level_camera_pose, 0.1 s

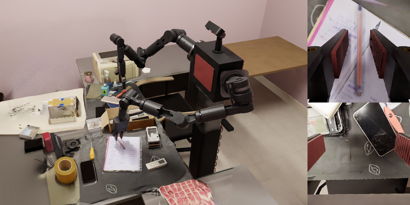R -238 1136 1884, -2 100 2, -35 -3 94, 86. L -227 1236 1411, -18 94 29, 85 0 53, 28. Camera 1282, 0 56 83, 100 0 0
R440784721498600502465497594086 L443809603482594529585500553028

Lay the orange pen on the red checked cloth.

L443810603482594529585500553030
